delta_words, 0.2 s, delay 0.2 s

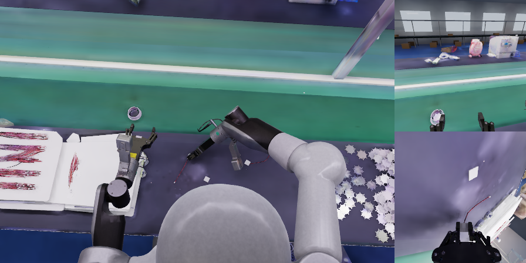R -7 1138 381, -63 73 -27, -41 -61 -68, 17. L -181 1009 433, 18 25 95, 98 -1 -18, 69. Camera 1173, 1 92 39, 100 -1 0

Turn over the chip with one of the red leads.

R right 6 down 2 away 4 tipaway 12 ccw 13 tipleft 4 close 6
